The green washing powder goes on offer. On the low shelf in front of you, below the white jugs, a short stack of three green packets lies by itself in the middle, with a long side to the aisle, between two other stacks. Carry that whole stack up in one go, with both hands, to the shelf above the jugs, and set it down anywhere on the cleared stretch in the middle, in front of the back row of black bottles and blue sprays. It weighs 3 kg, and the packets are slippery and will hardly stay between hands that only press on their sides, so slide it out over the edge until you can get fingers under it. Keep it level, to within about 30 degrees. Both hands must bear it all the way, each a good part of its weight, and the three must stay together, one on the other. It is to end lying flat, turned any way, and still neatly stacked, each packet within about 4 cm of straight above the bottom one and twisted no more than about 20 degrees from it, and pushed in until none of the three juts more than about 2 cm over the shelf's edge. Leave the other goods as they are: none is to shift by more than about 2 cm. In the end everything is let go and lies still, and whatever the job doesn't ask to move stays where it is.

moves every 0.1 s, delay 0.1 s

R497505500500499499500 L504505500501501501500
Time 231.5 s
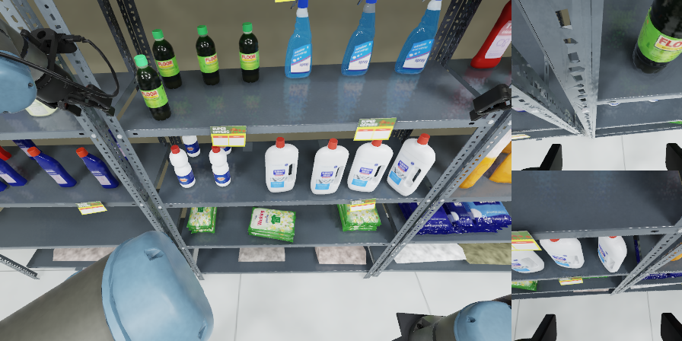C547 R625588366505589546600498494087 L396588385506588547600498491087

R494510500500498499500 L507510499502501502500
R492514500500497498500 L510513499502502503500
R492513501500496498500 L510512499502502502500
R492513501500496498500 L510512499502502502500
R492513501500497498500 L510512499502502502500
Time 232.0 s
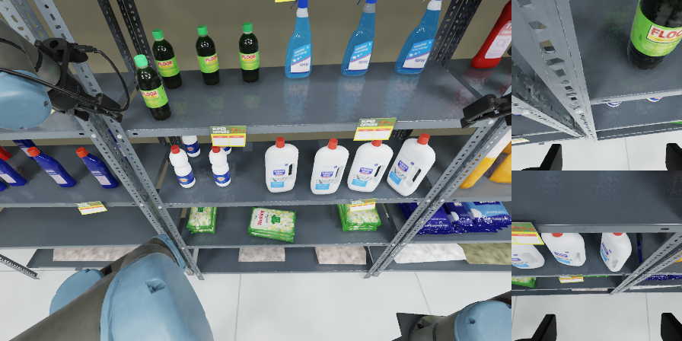C547 R622592366505589546600495498087 L400592385505587549599501488087

R493514500500497498500 L510512499502502503500
R493513500500497498500 L510512499502502503500
R493513500500496498500 L509513499502502503500
R492513501500497498500 L509513499502502503500
R492513501500497498500 L509513499502502503500
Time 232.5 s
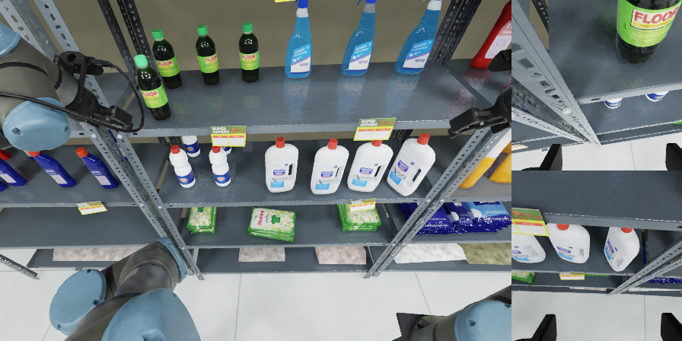C547 R619599366505589546600492504087 L404599385502586552599506485087

R492513500500497498500 L510512498503502502500
R492513500500496498500 L510512499502502502500
R492514500500496498500 L510512499502502503500
R492513501500497498500 L510513499502502503500
R492513500500497498500 L509513498502502503500
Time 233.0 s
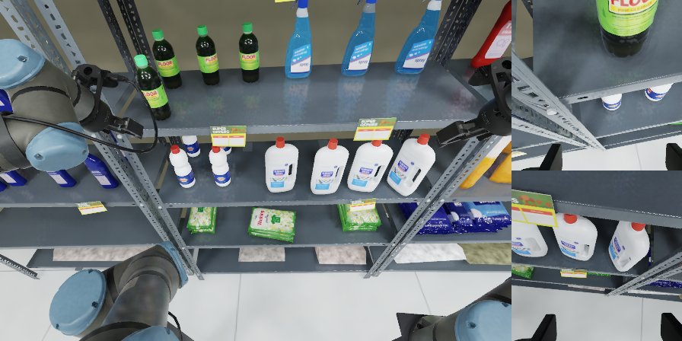C547 R615605366506589546599489509087 L409604384501584554598511483087

R493513501500497498500 L509513499502502503500
R493513500500497498500 L509513499502502503500
R493513501500497498500 L509513499502502503500
R492513500501497498500 L509512498502502503500
R492514501501496498500 L509513498502502503500
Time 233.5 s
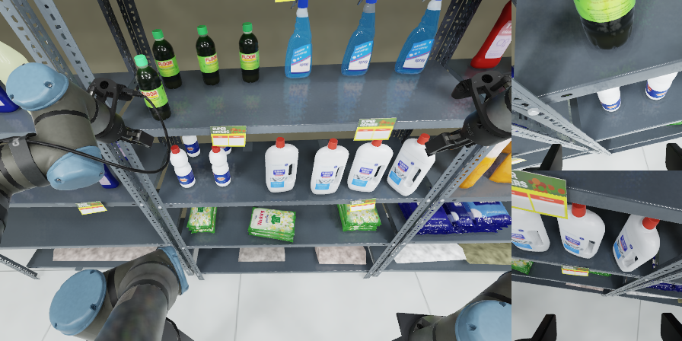C547 R611612366506589546598485514087 L413611384498582557597516480087

R492514500500496498500 L509513498502502503500
R492513501500497498500 L509513499502502503500
R492513500500497498500 L509512499502502503500
R492513501500497499500 L509513499502501502500
R493513500500497499500 L509514499501501503500
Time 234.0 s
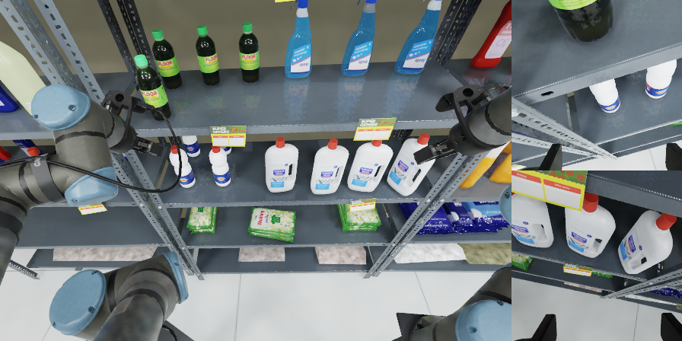C547 R608617366507588547597483519087 L417616383496580559595521477087

R492514501500497498500 L509514499501502503500
R492514500500497498500 L509514498501502503500
R492514501500496498500 L509513498502502503500
R493514500500496498500 L509514498502502503500
R492514501500496498500 L509514499502502503500
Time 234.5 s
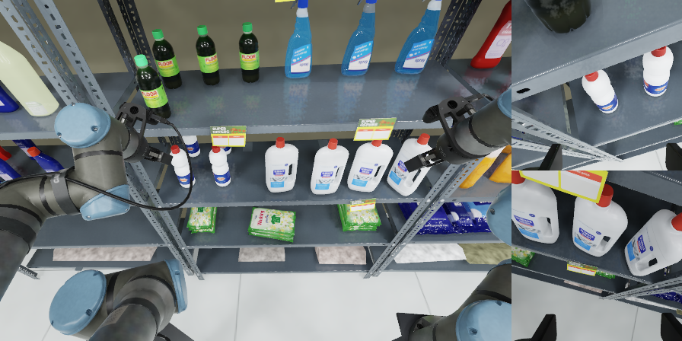C547 R605624366506588547595480524087 L421622382494579561593526476087

R493513501500497498500 L508514499501502503500
R492513501500497498500 L508513499501502503500
R492514500500497498500 L508514499501502503500
R492514500500497498500 L509514498502502503500
R493514501500497498500 L509514498502502503500
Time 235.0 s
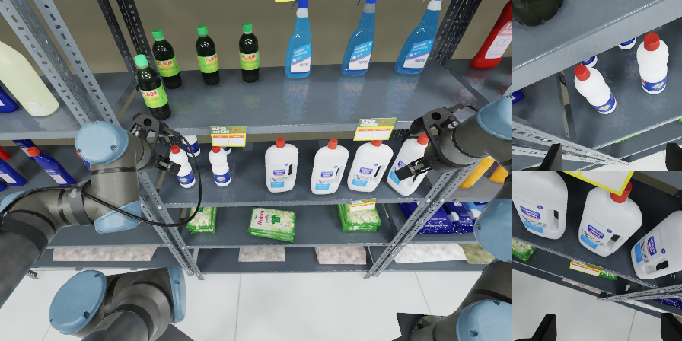C547 R601631367507588547593477530087 L425629382492577564591531473087

R493514501500497498500 L508514498502502503500
R492515501500497498500 L508514499501502503500
R492514500500497498500 L508514499501502503500
R492514501500497498500 L508514499501502503500
R493514501500496498500 L508514498501502503500
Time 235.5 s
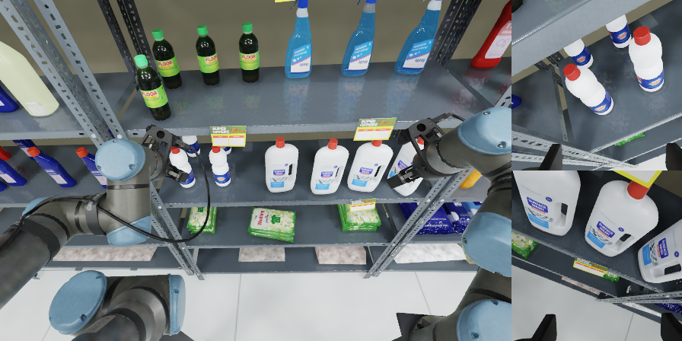C547 R598636367507588548591474534087 L428635381491575566589536471087

R493514501500496498500 L508514498501502503500
R493514500500496498500 L508514498502502503500
R492514500500497498500 L508515499502502503500
R492514501500497498500 L508515499501502504500
R492514501501497498500 L508514499501502504500
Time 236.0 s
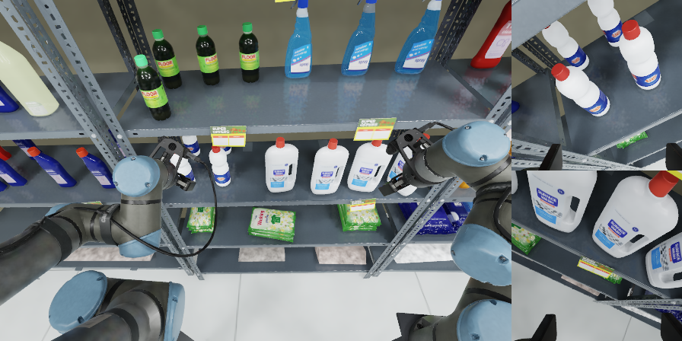C547 R594643367507587548588472539087 L432641380489573568586541469087

R493514501501497498500 L508514498501502503500
R493514500500497498500 L508514498501502503500
R493514501500497498500 L508514498501502503500
R493514501500496498500 L508514499501502503500
R493514501500496498500 L508515499502502503500
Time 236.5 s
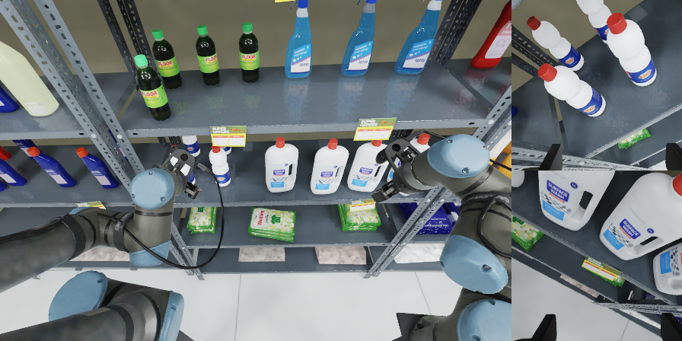C547 R591649367507587549585469543087 L436648380488571569582546467087

R493514500500497498500 L508515499501502503500
R492515500500497498500 L508515498501503504500
R492515501501497498500 L507514498501503503500
R492514501500496498500 L507515498501503504500
R493514501500497498500 L507514498501502503500
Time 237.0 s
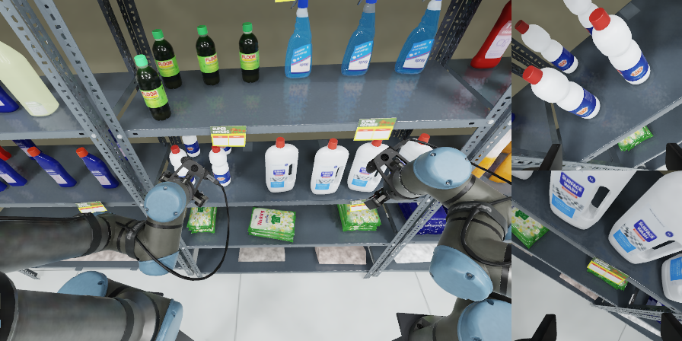C547 R587655367507587550581466547087 L439654379487569571579551465087

R493514501500497498500 L508514499501502503500
R493515501501497498500 L507514499502502503500
R493514501501496498500 L507515499501502503500
R493514500500496498500 L507515498501502504500
R493514500500497498500 L507515498501502503500
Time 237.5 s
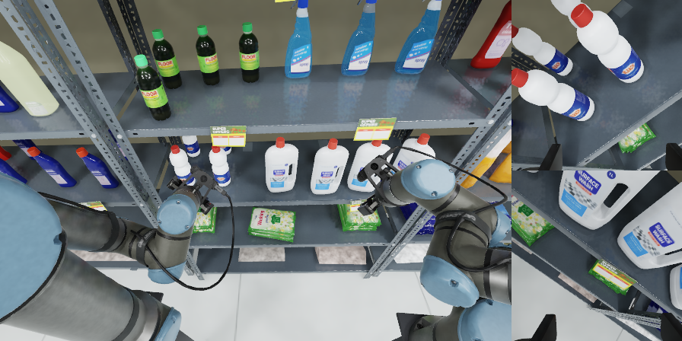C547 R584662368507586551578463551087 L443661379486567573575556464087

R493514501500497498500 L507515499502502503500
R493514501501497498500 L507515499501502503500
R493514501501496498500 L507514499501503504500
R493515501501497498500 L507514499501503504500
R493515501500497498500 L507514499501503503500
